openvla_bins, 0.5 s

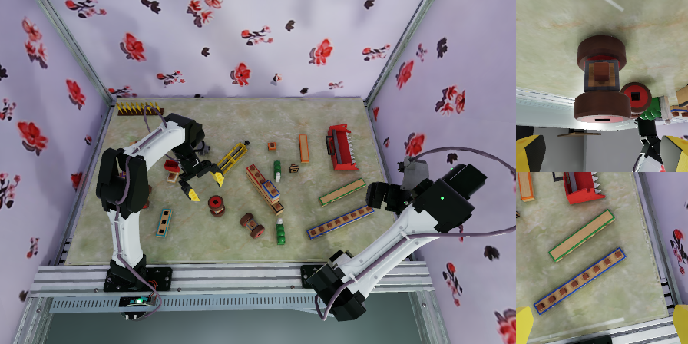R 346 65 695, 7 -4 100, 98 16 -6, 93. L -163 61 885, 42 82 40, 78 -55 30, 78. Camera 912, 2 -48 -88

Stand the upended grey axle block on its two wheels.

128 128 128 128 128 128 255 128 128 128 128 128 128 213
